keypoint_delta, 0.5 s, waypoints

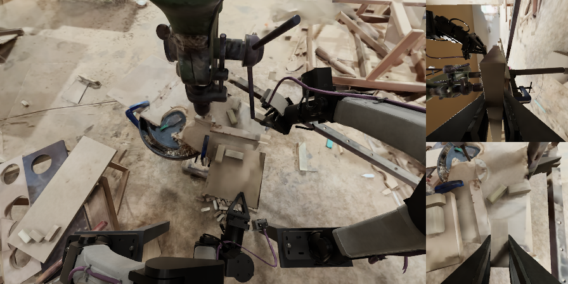R 184 534 278, -54 80 25, 49 6 87, 22. L 94 585 29, 24 4 97, -2 100 -4, 18. Camera 612, 1 94 35, 100 -1 0

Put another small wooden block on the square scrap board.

R427485379508503496479499460 L500500500500483501500518499
